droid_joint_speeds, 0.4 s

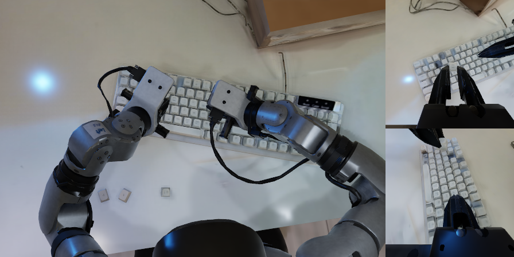R joints -40 -47 43 -9 43 38 16, 300 -46 33, 38 62 -68, 86 -51 1, 0. L joints -49 35 -20 -15 -72 85 26, 319 46 78, 49 -40 -77, -64 -77 -1, 13. Camera 114 18 945, 16 -2 -99, -15 -99 0

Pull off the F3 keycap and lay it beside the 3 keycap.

[0.00, 0.00, 0.00, -0.01, 0.00, 0.01, 0.00, 1.00, 0.13, 1.02, -0.67, -0.87, 0.64, -0.86, -1.55, 1.00]
